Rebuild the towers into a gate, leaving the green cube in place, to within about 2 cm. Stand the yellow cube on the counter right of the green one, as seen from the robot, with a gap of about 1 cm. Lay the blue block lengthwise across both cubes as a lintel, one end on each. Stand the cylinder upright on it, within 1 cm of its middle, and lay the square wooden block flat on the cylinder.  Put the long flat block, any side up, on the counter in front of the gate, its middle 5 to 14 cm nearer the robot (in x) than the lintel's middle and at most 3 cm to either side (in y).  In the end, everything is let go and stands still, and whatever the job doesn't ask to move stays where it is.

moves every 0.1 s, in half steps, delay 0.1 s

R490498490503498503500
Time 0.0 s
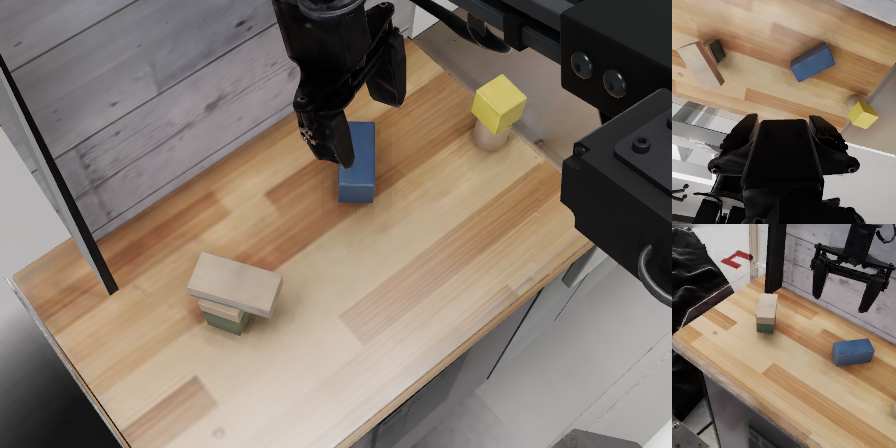C563 R504611323518596478444492418051

R488504482502494502500
R460502460510484510500
R437504436516474517500
R419522420517468523500
R411542413518466525500
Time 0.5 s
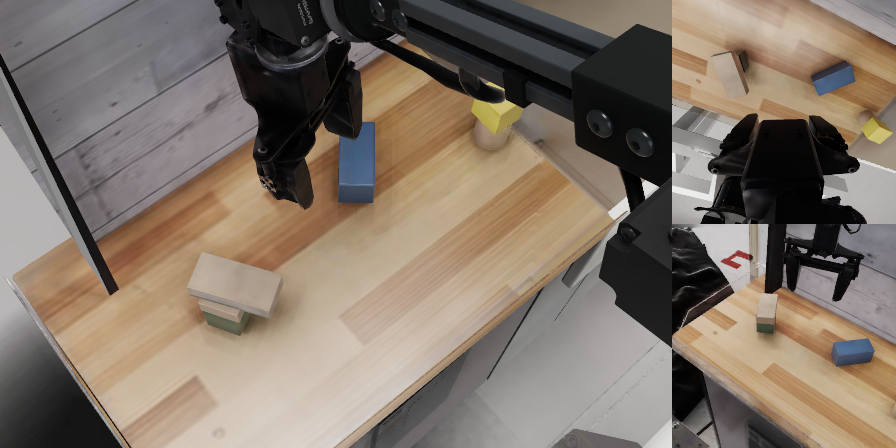C563 R495612315510599488453494412051

R439570428509472512500
R465590444503480503500
R488556474502490500500
R503520495499494496500
R503506505
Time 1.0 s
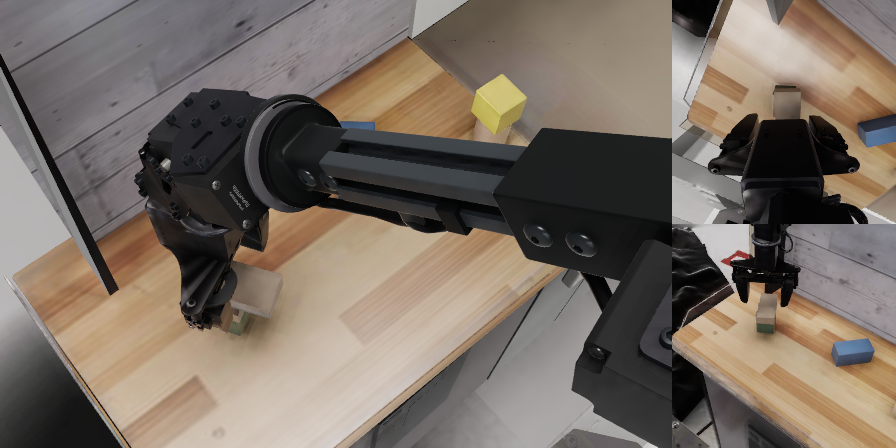C563 R483624302500600496468497405051

R503504503
R505504503
R505504503
R505506503
R505506503
R505504503
R505504503
R503504503
R503502503
R505504503
R503504503
R502504502
R504504501
R503502503
R503502503
R504504501
R505510513
R506516525503498497500
R508524517
R513534505499500496500
R511526502
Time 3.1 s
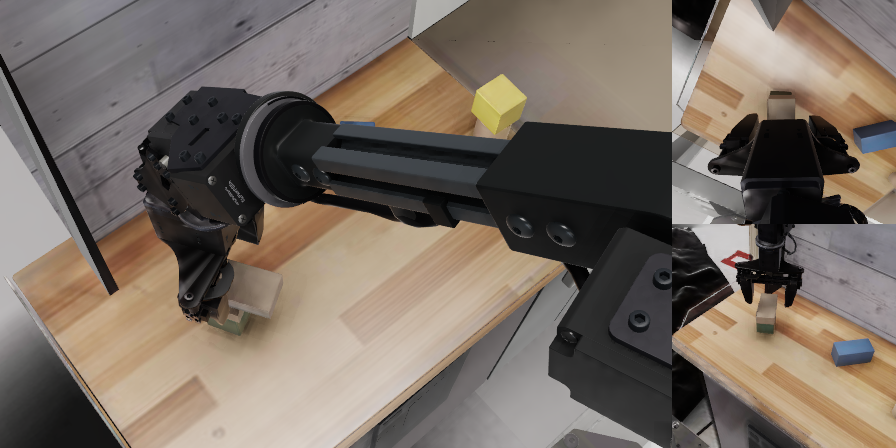C563 R482626304499600498468498405051

R511520502
R509512502500498498467
R509510502499498496467
R509508502499498496481
R509506504500500498491
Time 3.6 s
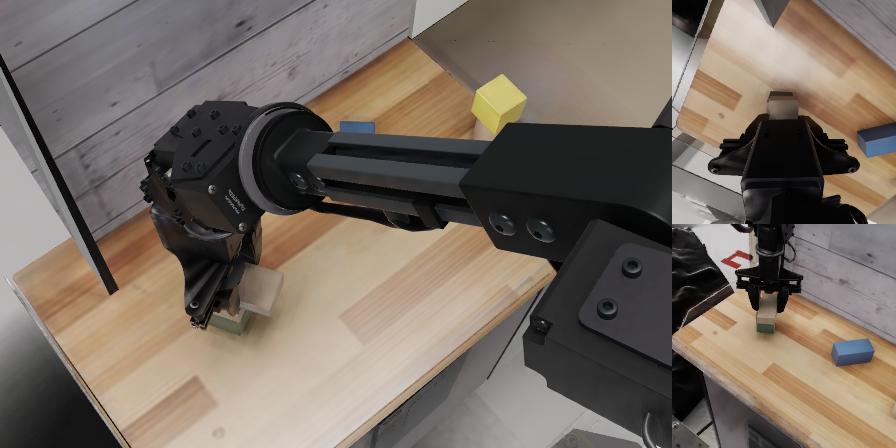C563 R482628304500600497469497405027

R509508502500500498491
R507508503500498498491
R504480507
R500452510502500502490
R520466496
R533484484
R558500467500502498490
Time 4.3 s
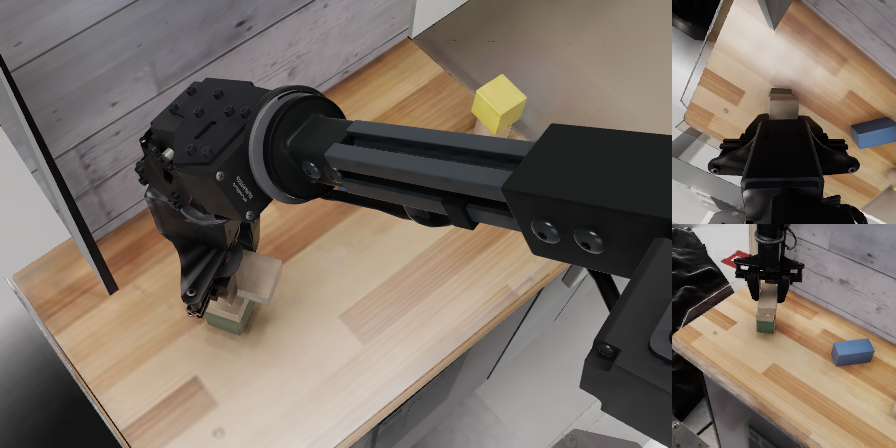C563 R483623303499600498469498405027

R570504456500504498490
R565532459502502498490
R556560465499502496490
R542576476497502495490
R524580489
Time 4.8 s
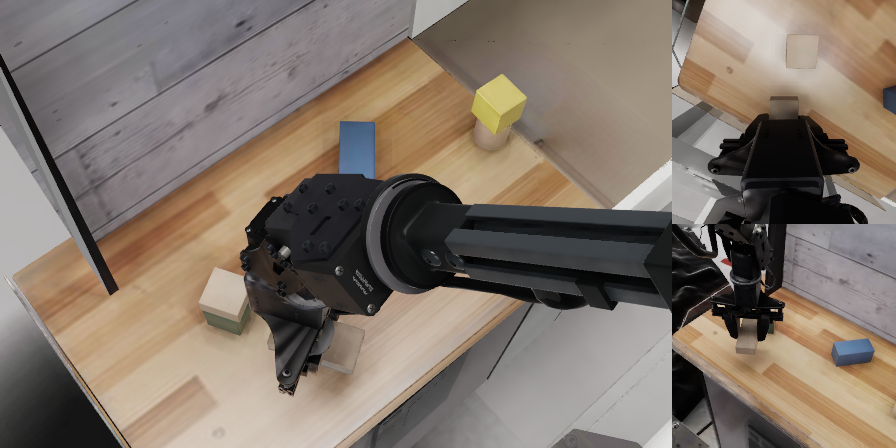C563 R496630293499600498468498405027

R514548497497500497490
R506516499497498497490
hold
R502502502
R504502501
R504502501
R504502501
R504502501
R504502501
R504502501
R504502501
R504502501
R504502501
R504502501
R504502501
R504508499
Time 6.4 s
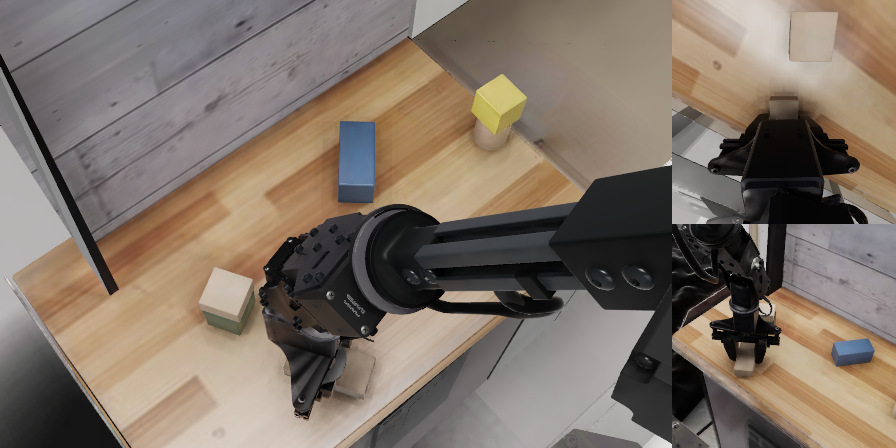C563 R498638292501600497467497405028

R505514497
R504514499
R504512499
R504508499500500498514
R504506499500500498507
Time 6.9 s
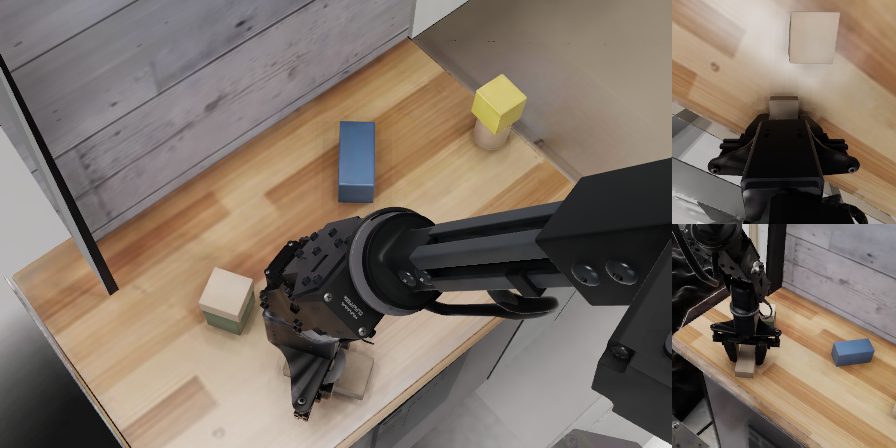C563 R498640292500600497468497405029

R504504499
hold
hold
R502504500
R502504500
R497478505502500502516
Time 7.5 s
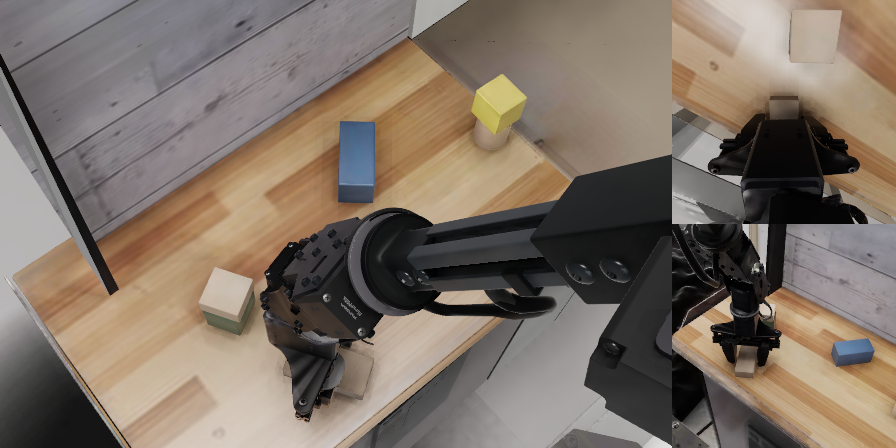C563 R498640292501600497468497405034

R490452510503500503516
R469416517501500504508
R448390524
R429426538502502502500
R416472547500504500500
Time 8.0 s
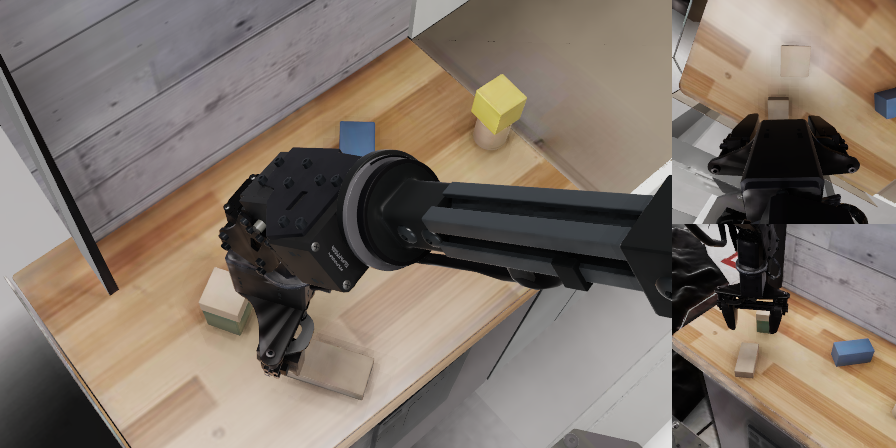C563 R492624297500600498468498405049

R432522534498502498500
R455552518498502500500
R480538504498500498500
R499514496
R501502496
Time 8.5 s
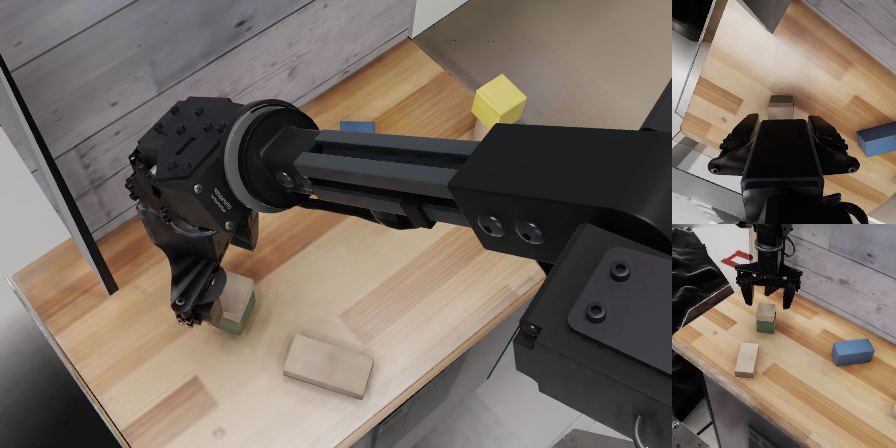C563 R481628304500600498466498406049

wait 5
R502512491
R507526486498498498500
R506530489
R503530495
R503522497
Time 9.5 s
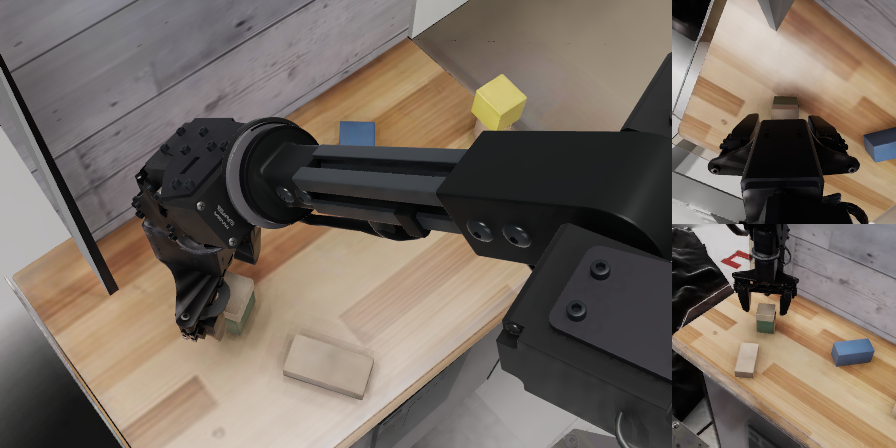C563 R481631303500600498467498406049

R504516499
R502508500500500498469
R502506498500500498469
R502504500500500500482
R502504500500500500491
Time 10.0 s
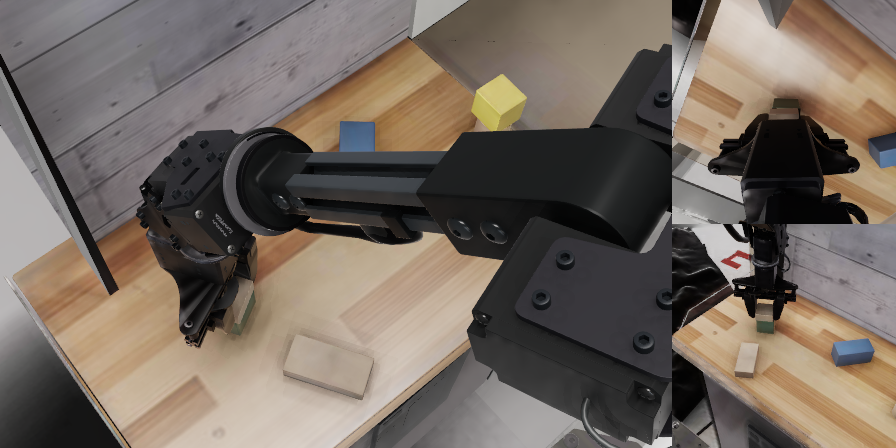C563 R481633303500600497467498406028

R502504500500500498491
R502504498500500498491
R501476504500502502490
R500446510503506503490
R522452516502526500490
R540464524502544500490
R563484535500568498490
R576494547500590500490
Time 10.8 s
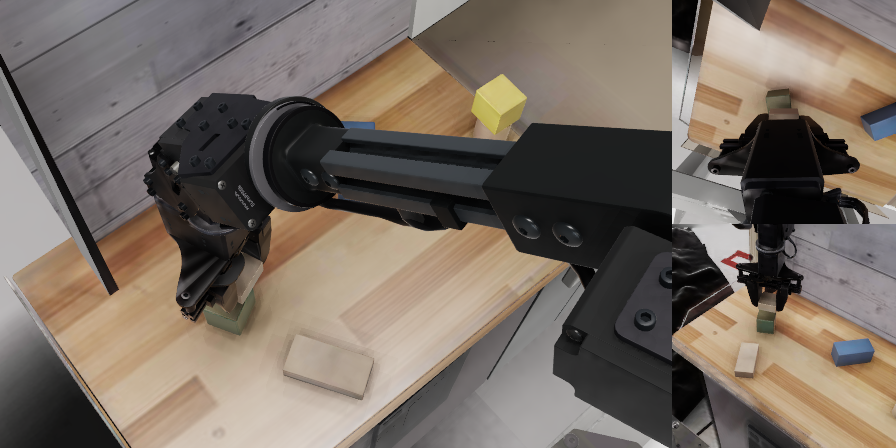C563 R484626305498600498446497416028

R582522547500596498490
R584546545499594496490
R571566533497572497490
R558578522497554497490
R531546512497528497490
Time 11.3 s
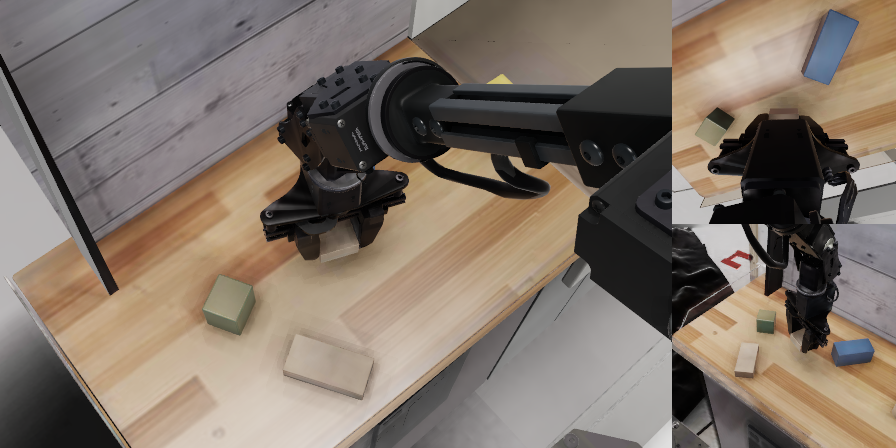C563 R499633315497600499404496471028

R510512508500506498490
R499498506
R503498503
hold
R501500504
hold
R503498503
R503498503
R503500503
R503500503
R503500503
R503498503
R503498503
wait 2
R504508499
R505516495498500500490
R503514497
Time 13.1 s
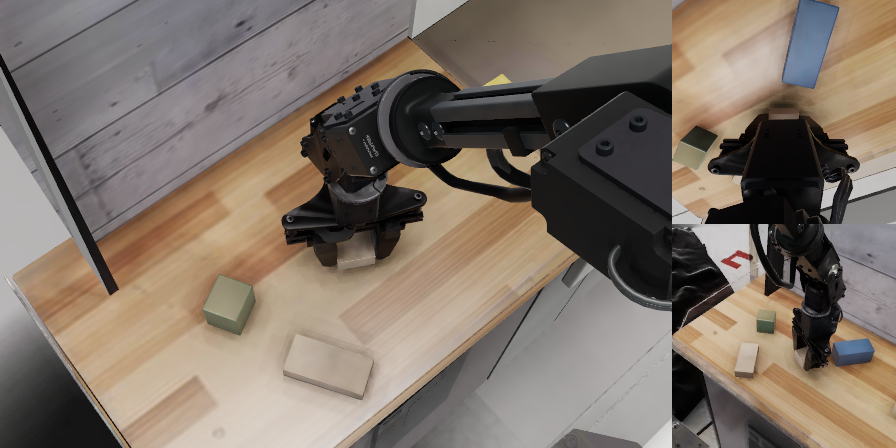C563 R503639316498600499402497482028

R503512497
R504510499500500500514
R503506497500500500507
R503504497
R503504497
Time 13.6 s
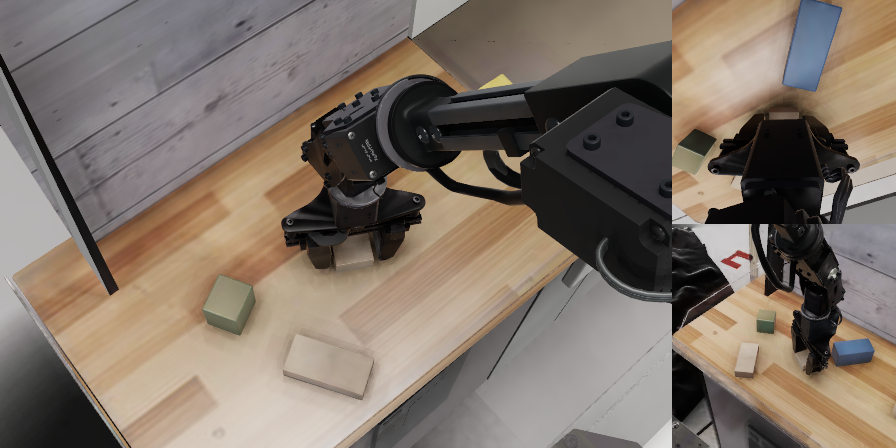C563 R502640316497600499402497482036

R504504499
R502504500
R503504497
R500478502500500500515
R497452507500502502515
R512414518500518502508
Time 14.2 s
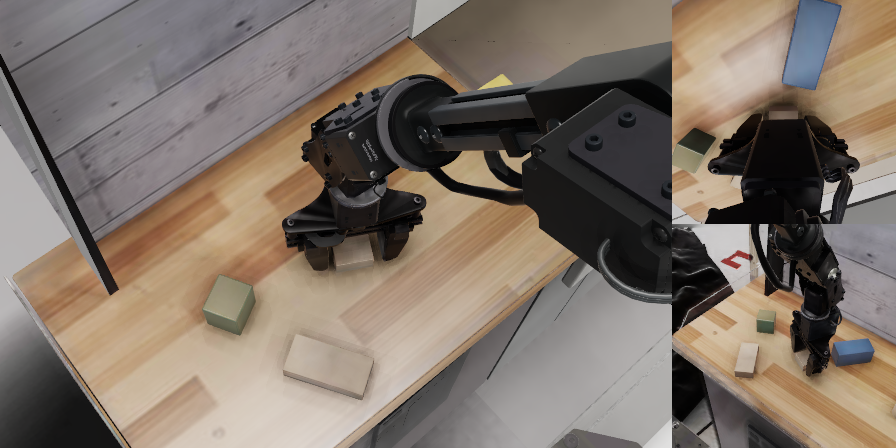C563 R503639316498600498402498482045

R527384531502532502500
R558418557502562502500
R582462576500586500500
R603492584497598497500
R608502589498600498500
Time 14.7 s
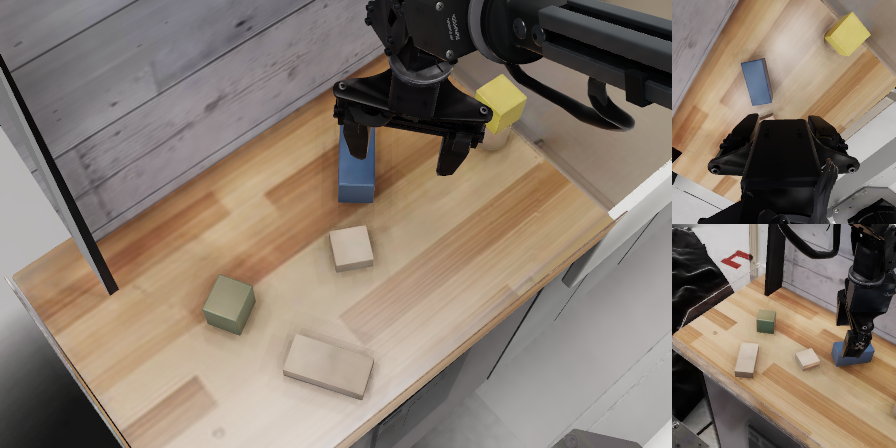C563 R514621329496600501405496531049

R597508575496586499500
R583508561496574499500
R554518541498546498500
R532528524502522500500
R511522504500508500500
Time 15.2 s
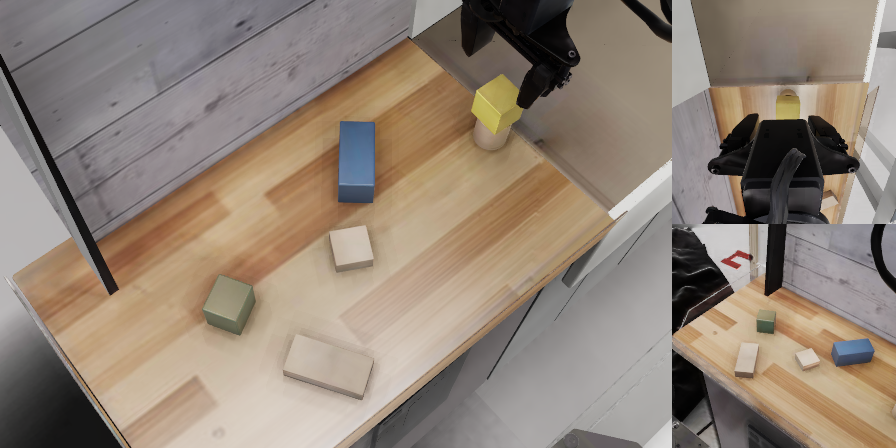C563 R532622346497600503440496580049

R501512494496500501500
R499504494
R501504496
R501504496
R501504496
R501504496
R501504496
R501504496
R501504496
R501504496
R502504498
R502504498
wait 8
R496514493500498498500
R491530486498496498500
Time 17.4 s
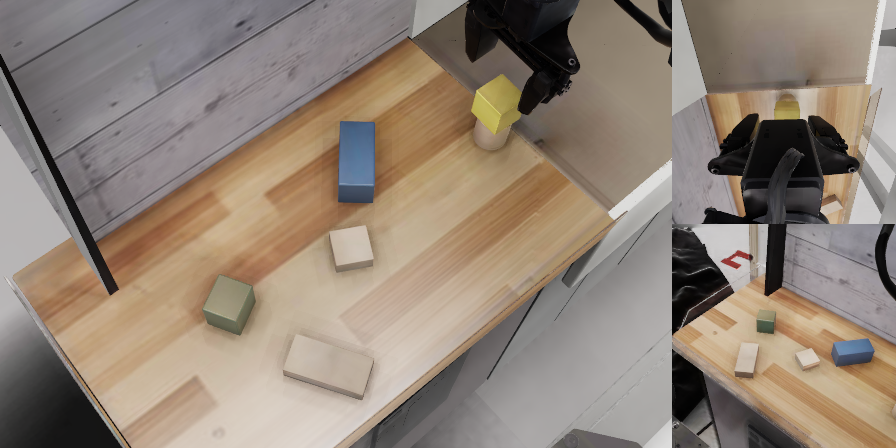C563 R533624346497600502442496581049

R492538490
R495538497
R496528499
R496518499
R494508501502498500468
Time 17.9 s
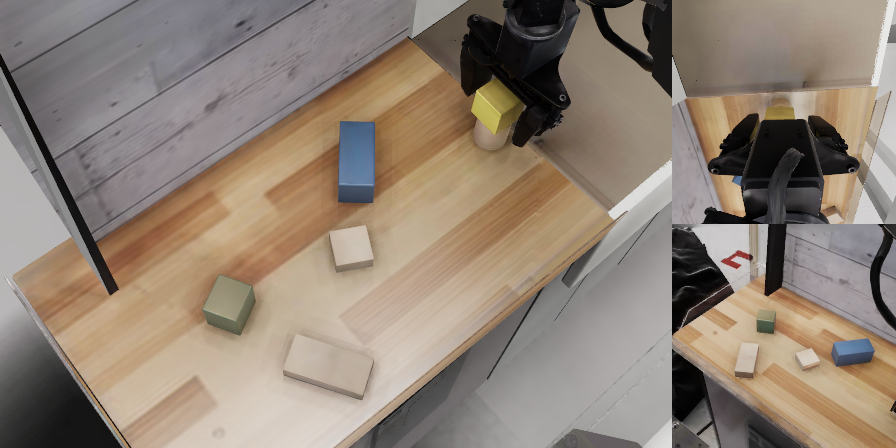C563 R533632344497600500442498581049

R495502503502498500469
R496502501502500500482
R494500501502498500490
R494500501500498500490
R494500501502498500490
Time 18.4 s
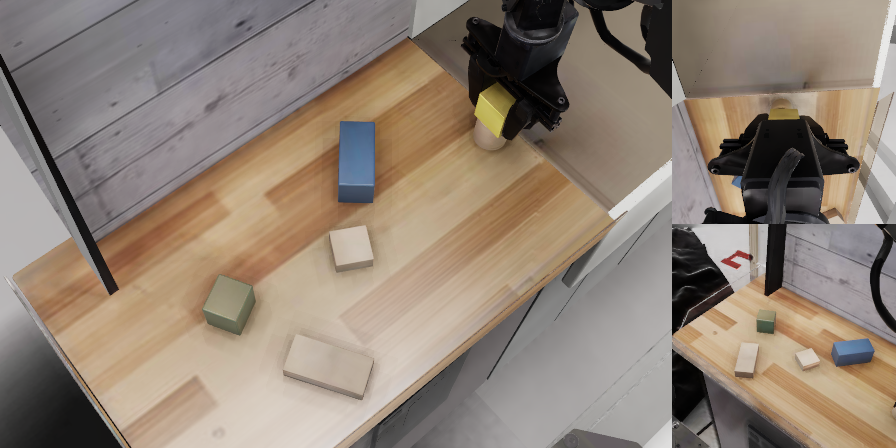C563 R533633344497600501442498581029

R495474503
R494446510506498501490
R485460495
R475476487504498499490
R448490469502494500490
R420494452502488500490
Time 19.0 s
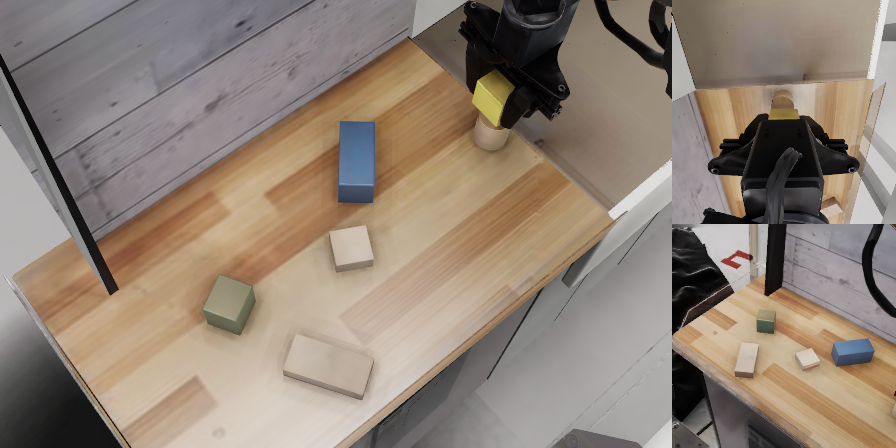C563 R531628342497600501442497581029

R401492442504484501490
R390490438504482501490
R389490432504482501490
R388490431504482501490
R394510429502482500490
